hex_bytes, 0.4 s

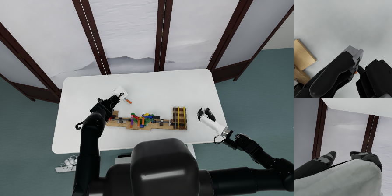R 332 925 421, 12 29 95, -98 18 7, 26, tips -18 139 186, -14 181 189, -25 143 149, -46 148 144, -68 151 138. L -182 1085 569, -1 100 0, 60 0 80, 23, tips 44 120 189, 45 183 194, 49 130 149, 69 135 140, 89 138 130. Camera 1143, 0 88 47, 100 0 0

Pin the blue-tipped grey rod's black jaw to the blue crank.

800800800800800800B5E80080080080080080080080080080080080080080080067D9418F780180F7F3B28800800800800800800800800800800800800800800800
